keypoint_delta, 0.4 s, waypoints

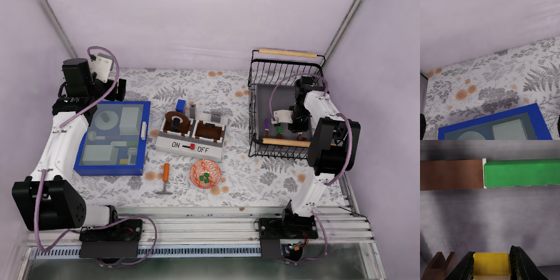R 373 843 545, 15 98 10, 9 -12 99, 22. L -307 630 587, 5 47 88, 97 19 -16, 94. Camera 937, 3 87 50, 100 -4 0

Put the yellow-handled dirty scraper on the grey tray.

R498519491512496494510503473 L500500500500500500500500500
